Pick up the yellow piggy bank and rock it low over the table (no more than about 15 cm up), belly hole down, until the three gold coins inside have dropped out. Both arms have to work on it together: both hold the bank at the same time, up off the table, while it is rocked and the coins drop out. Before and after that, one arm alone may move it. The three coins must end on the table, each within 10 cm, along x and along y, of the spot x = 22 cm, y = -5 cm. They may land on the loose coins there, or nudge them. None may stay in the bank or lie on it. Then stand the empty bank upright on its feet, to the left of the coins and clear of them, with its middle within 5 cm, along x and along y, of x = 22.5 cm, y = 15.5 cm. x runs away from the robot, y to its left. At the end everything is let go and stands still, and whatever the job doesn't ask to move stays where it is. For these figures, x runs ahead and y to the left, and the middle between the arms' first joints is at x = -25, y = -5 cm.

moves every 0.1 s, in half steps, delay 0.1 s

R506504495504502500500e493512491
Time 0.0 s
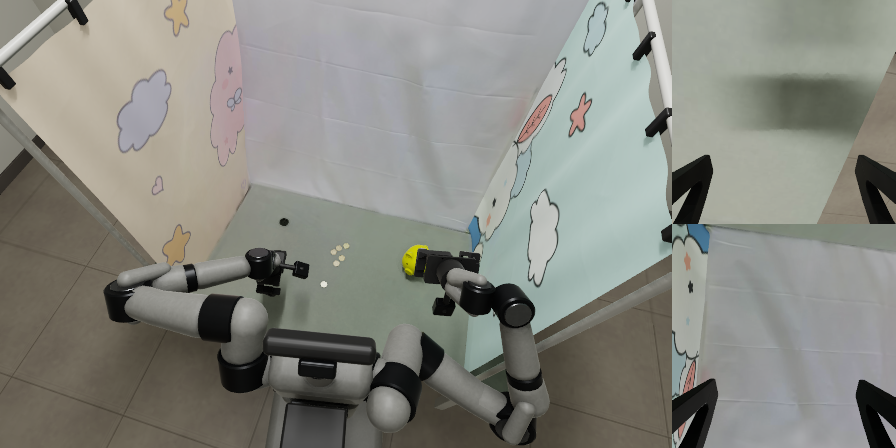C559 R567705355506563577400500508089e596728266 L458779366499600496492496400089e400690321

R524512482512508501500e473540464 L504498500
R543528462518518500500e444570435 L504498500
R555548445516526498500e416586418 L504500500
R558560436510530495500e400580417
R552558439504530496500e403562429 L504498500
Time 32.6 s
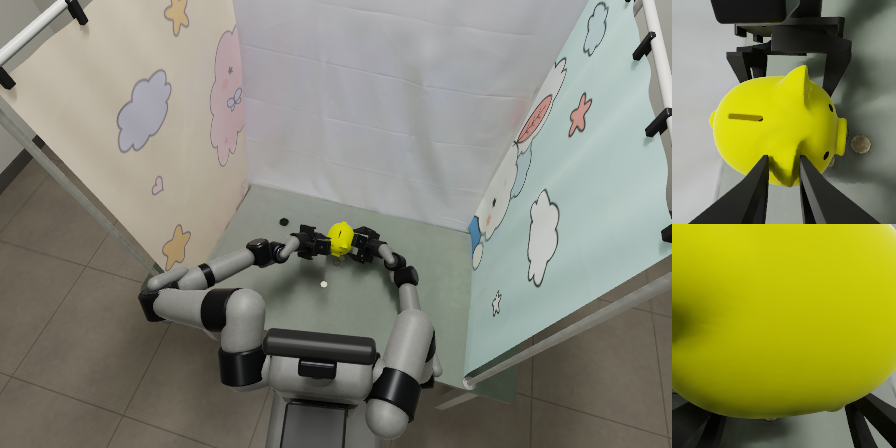C559 R514797410420541544528460587072e560767299 L500778400575557533491559419019e404716329

R493502487475498508490 L503494508473500509490
R495500486469500511490 L507490509467500511490
R495498486467500511490 L511486511465500511490
R495496488467500511490 L511486513467500511490
R497496488467500511490 L509488515467500509490
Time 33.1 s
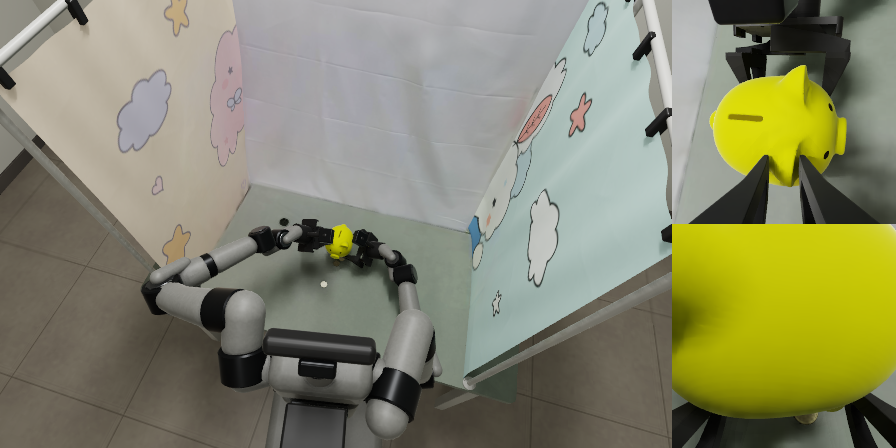C559 R513799406416545531529490595072e560767299 L501777401569571515486532406018e407713334

R495496488467500511490 L509488515465500509490
R495494488467500511490 L509490515465500511490
R495492490467500511490 L509490515465500511490
R497490490467502511490 L510490517465500511490
R495490492467502513490 L509492515465500511490
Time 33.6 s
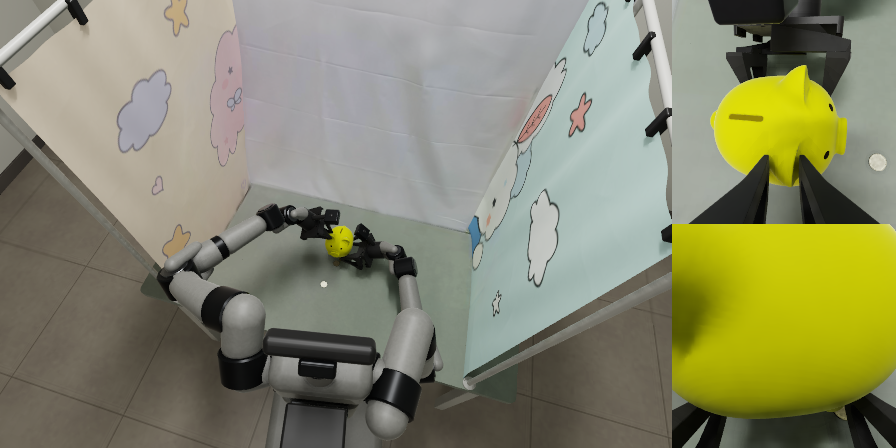C559 R512798402412545518529520593072e561766302 L502775404562578493485503401018e414712341

R495492492473500511490 L509494513471500509490
R496490496479500508490 L507496511474498506490
R498494502498500502490 L504500502494498503490
R501496510516500498490 L502500496512498497490
R501500514528500493490 L499504490525500492490
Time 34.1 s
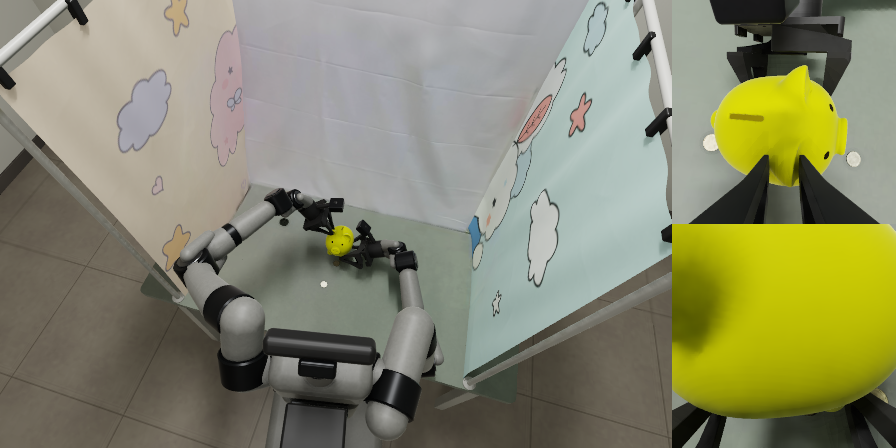C559 R512797401410542512528536589072e561765305 L503774407558579481485487402018e421712346

R501506512531500491490e506504483 L495508484529500489490
R501506510535500489490e506504481 L495510484531498491490
R503504510535500489490 L495510484533498491490
R503502510535498489490 L497512484533500491490
R501500512535498489490 L495512486533500489490
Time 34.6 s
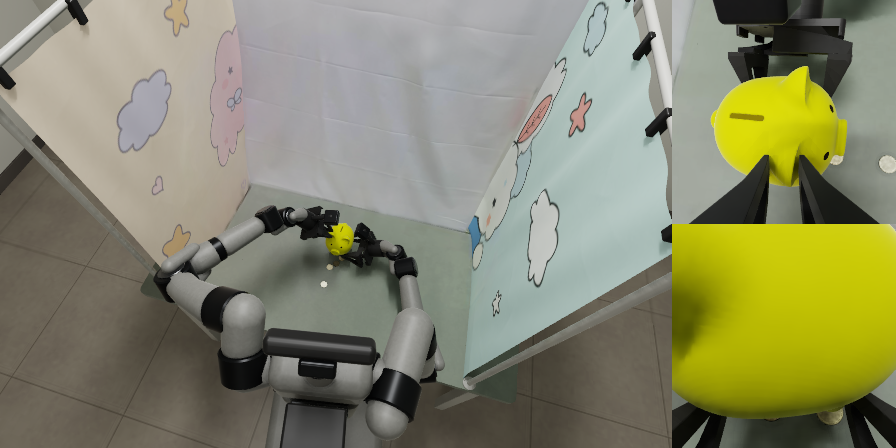C559 R513797405414544525531507595072e562766302 L502774404565576503486516402018e411712339

R501500512535498489490 L495512486533500489490
R501500508533498491490 L495516486533500491490
R501500508533498491490 L497516486533500491490
R501498508535498489490 L497516486533500491490
R499496506529496491490 L497514488527498491504
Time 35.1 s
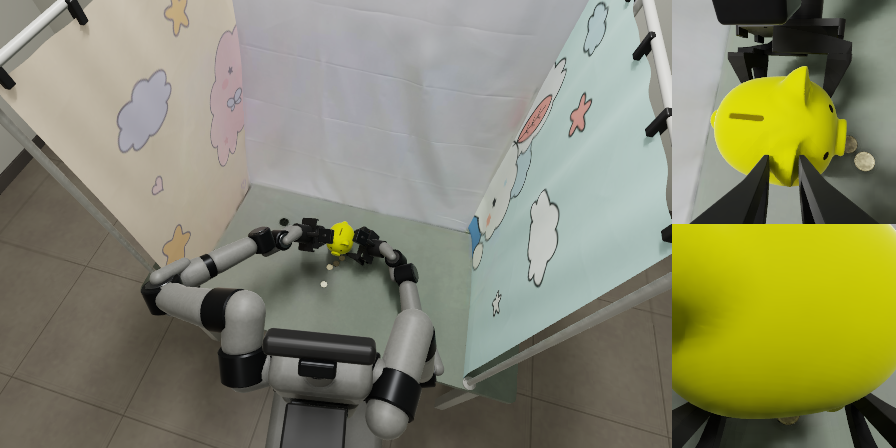C559 R514796409419543539531474592072e561767299 L501776402572565524488546412018e406714332

R498498502524496494490 L497512490522498494500
R494498499504496500490 L498504498504500500490
R489500493486496503490 L498498504486500505490
R477500492476494506490 L489496509477496508504
R474492502479494508490 L486488519476494506500
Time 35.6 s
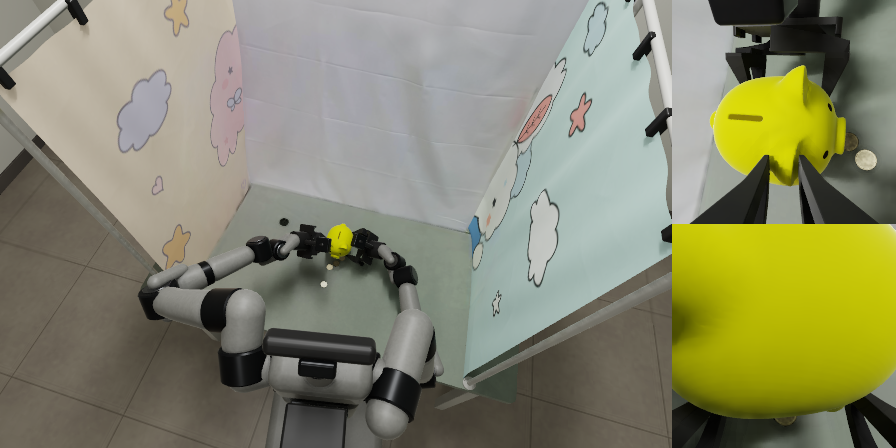C559 R513798408418544537527473592072e561767300 L499778400572564526489548413018e404714330

R474492504481496508490 L486486519478496506500
R471490507487494507490 L483490516484494503500
R467492507490492505490 L479494514488492503500
R465492509490492505490 L475496514488492503500
R463492510490494505490 L475494516488494503500
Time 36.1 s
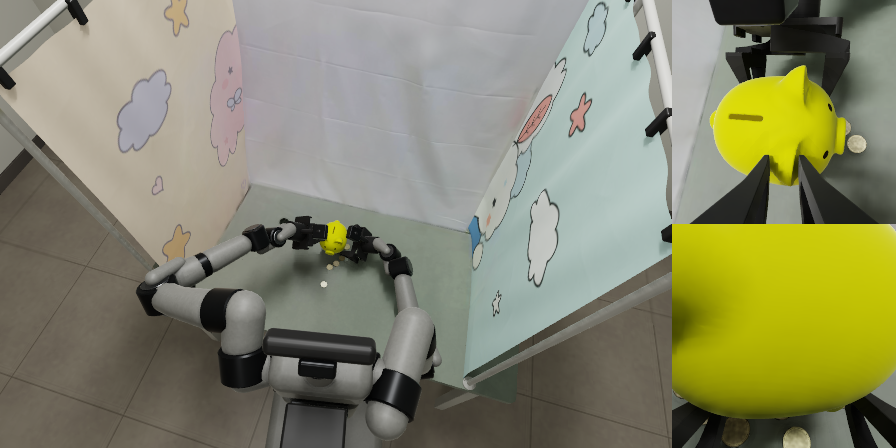C559 R507797410415545528524485596072e560765305 L495776404569569521492536407018e404711331

R465492509490492505490 L475494514488494503500
R476492506494494505490 L485496509494494501500
R476490506496494502490 L485496509496494500500
R471492507496494502490 L479498510494494501500
R463492512496492504490 L473496513494492503500
